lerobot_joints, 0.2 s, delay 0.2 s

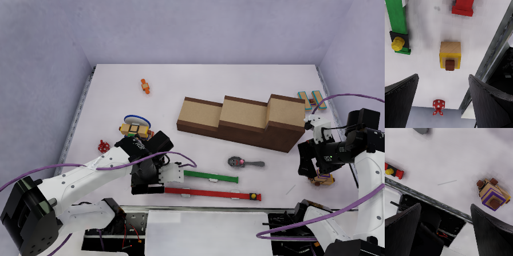R joints -20 56 56 -77 -22 -39, 150 -317 153, 33 27 -91, 39 -91 -13, 69. L joints -44 69 43 -62 -2 44, 132 223 66, 4 0 -100, -100 -6 -4, 70. Camera -110 32 836, 51 2 -86, 1 -100 -2
{"right_j1.pos": -19.5, "right_j2.pos": 56.4, "right_j3.pos": 55.8, "right_j4.pos": -76.7, "right_j5.pos": -21.7, "right_j6.pos": -39.2, "right_grip.pos": 84, "left_j1.pos": -43.7, "left_j2.pos": 68.9, "left_j3.pos": 43.1, "left_j4.pos": -62.4, "left_j5.pos": -1.5, "left_j6.pos": 43.7, "left_grip.pos": 85}

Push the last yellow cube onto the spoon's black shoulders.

{"right_j1.pos": -41.7, "right_j2.pos": 47.2, "right_j3.pos": 46.6, "right_j4.pos": -71.9, "right_j5.pos": -25.2, "right_j6.pos": -44.1, "right_grip.pos": 86, "left_j1.pos": -43.8, "left_j2.pos": 69.2, "left_j3.pos": 42.9, "left_j4.pos": -64.1, "left_j5.pos": -1.0, "left_j6.pos": 43.6, "left_grip.pos": 85}
